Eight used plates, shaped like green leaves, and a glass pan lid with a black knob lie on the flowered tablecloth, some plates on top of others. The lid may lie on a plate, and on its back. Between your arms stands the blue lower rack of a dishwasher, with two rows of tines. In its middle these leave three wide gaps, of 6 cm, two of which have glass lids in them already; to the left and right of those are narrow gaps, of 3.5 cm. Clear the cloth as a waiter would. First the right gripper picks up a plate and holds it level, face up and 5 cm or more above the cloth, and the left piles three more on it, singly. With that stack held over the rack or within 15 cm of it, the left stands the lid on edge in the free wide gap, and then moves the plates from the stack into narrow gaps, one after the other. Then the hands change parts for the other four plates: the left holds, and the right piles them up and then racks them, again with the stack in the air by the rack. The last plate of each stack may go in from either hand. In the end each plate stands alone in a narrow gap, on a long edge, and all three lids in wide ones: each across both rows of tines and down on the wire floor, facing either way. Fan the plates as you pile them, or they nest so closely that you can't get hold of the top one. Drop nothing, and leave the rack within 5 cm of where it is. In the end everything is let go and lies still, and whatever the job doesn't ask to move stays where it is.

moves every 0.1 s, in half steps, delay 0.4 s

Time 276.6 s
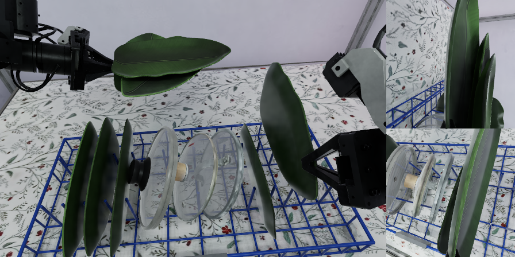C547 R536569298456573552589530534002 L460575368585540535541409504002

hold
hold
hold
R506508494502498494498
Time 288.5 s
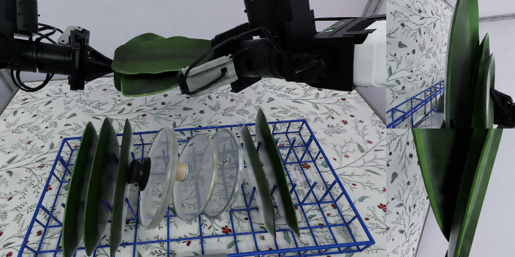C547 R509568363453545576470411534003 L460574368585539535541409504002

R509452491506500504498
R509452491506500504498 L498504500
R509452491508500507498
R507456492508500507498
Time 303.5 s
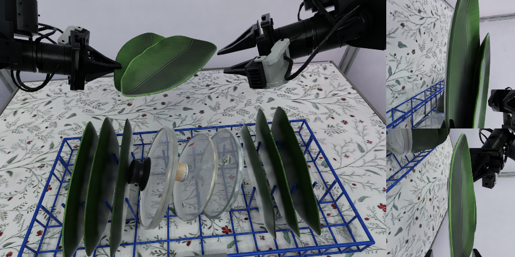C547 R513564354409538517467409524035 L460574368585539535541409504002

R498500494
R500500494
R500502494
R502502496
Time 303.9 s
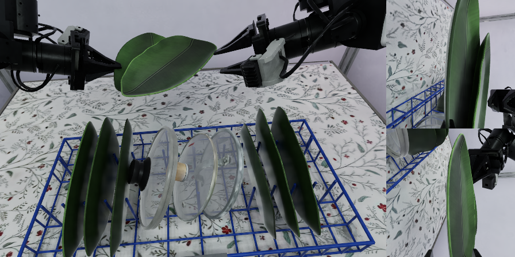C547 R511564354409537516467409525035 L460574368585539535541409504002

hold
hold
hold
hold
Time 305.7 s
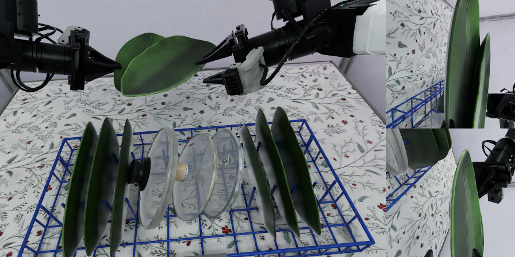C547 R503568352408538509466410527035 L460575368585539535541409504002

R473510508
R466512504
R462514497
R462512497
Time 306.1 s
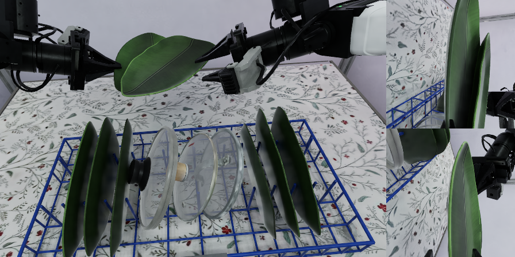C547 R503568354408538512466410526035 L460575368585539535541409504002

R474504496500498500492
R484496497500498500492
R492492495500498500467
R496494494500498500472
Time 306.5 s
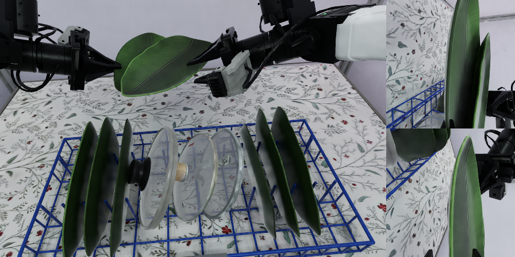C547 R498571355409538513466410527035 L460575368585539535541409504002

R499500492498498500485
R497500492
R497498492
R497498492
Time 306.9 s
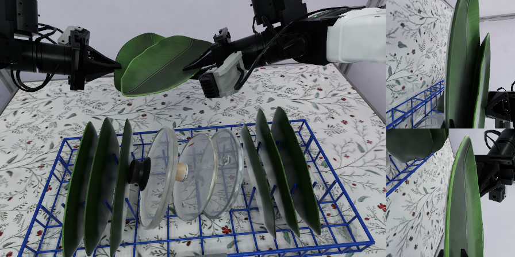C547 R496571356408538514467409526008 L460574368585539535541409504002

R499498492
R499498492
R501482486
R507464480
R510444479
R514426479
R513428481
R511432483504498504498
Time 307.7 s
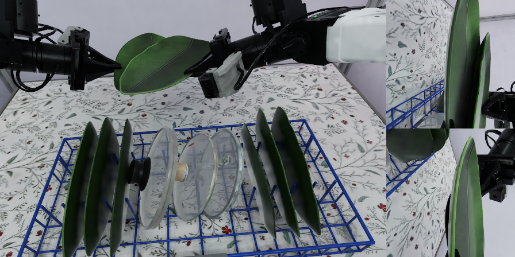C547 R496571355409538514466410526002 L460575367585539535541409504002

R511438485508498507498
R509438487510498507498
R509440489510498507498
R509440489510498507498
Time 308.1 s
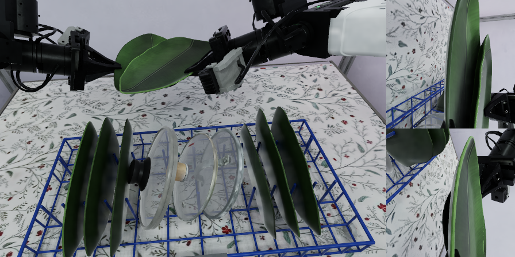C547 R496570354409541512464412530002 L460575367585540535541409504002

R507442490510498507498
R504450496509498509498
R502466500510498507498 L500504498
R500484504506498504498 L500504498
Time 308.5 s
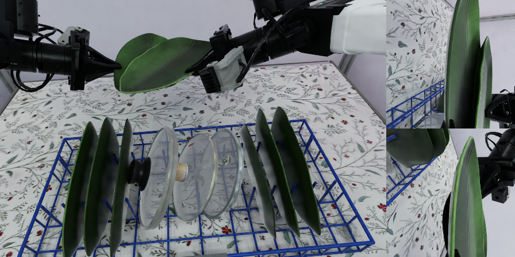C547 R497569354410541511464412531002 L460574368585539535540409504002

R498498506 L500504498
R498502506 L500504498
R496504506 L500504498
R498506504 L500504498
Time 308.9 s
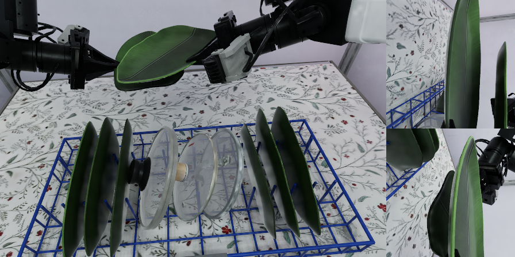C547 R497562352409539512465410528002 L460574368585539535540409503002

R498508504
R498508504
R498510502
R500510502
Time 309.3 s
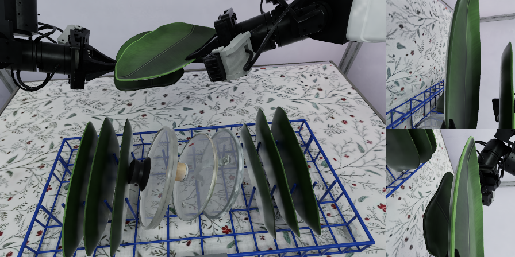C547 R497561352408538512466410526002 L460574368585539535540409503002

R500512502
R500512504
R510518501492504497498
R520522497484510497498
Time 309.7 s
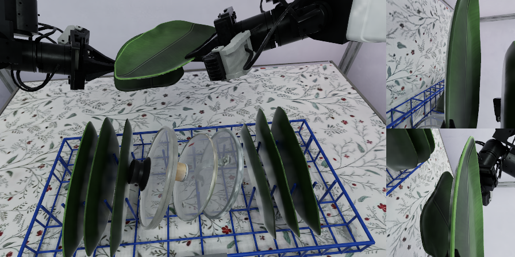C547 R497561352408537512467409526002 L460574368585539535540409504002

R537510489474522500498
R554498480466534502498
R564482475460544503498
R566454477461550507498
R559448482463552509498
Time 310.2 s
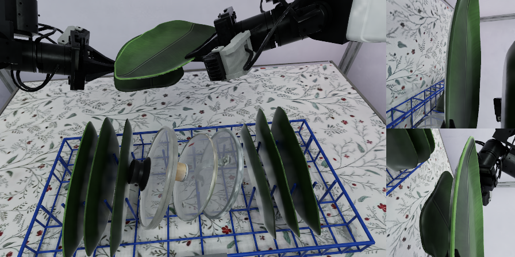C547 R497561352408537512467410527002 L460574368585539535540409504002

R555464484459552507498
R553490486454554503498
R553508486450554500498
R553514482448554500498
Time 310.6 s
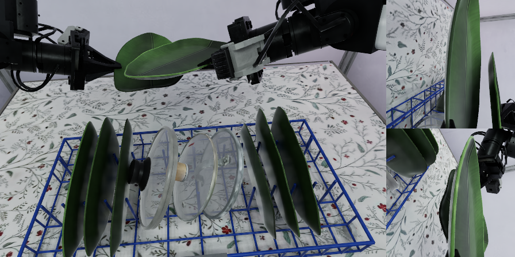C547 R504559346410539520475417549002 L460574368585539535540409504002

R556512480446556500498
R556508476448556500498
R554508474448554500498
R552506470450552500498
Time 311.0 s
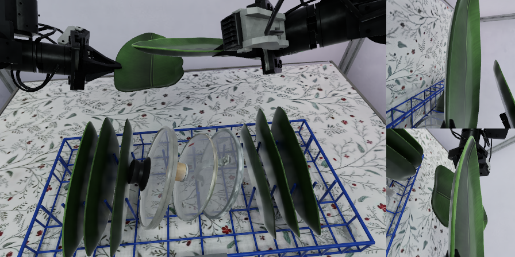C547 R510555344414541531489427567002 L460574368585539535541409504002

R552506472450552500498
R552506472452554501498
R552504472452554501498
R554498472454554501498
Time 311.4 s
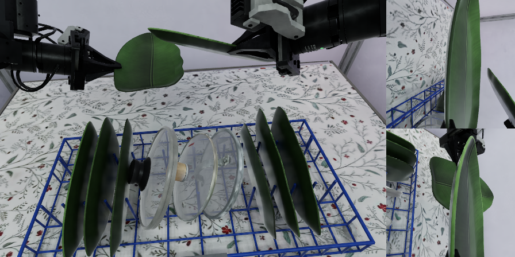C547 R515552342419545539504440580002 L460574368585539535541409504002

R554494472454554503498
R556488472458554503498
R556484470458554503498
R556486468458554503498
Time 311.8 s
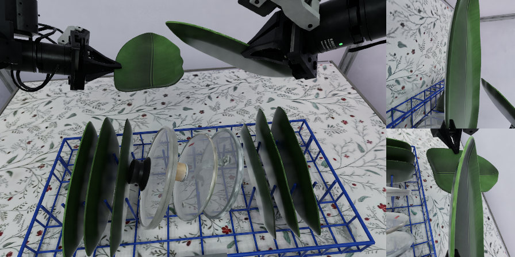C547 R521552338428554544524460589002 L460574368585539535541409504002

R556486468458554503498
R556492470458554501498
R558498468456554499498
R558502468456552499498
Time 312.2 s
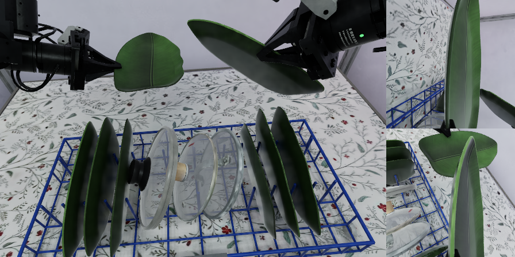C547 R526551335435561546541477588002 L460574368585539535541409504002

R558510470454552497498
R560514470454554497498
R562516472452554497498
R564520475452554497498
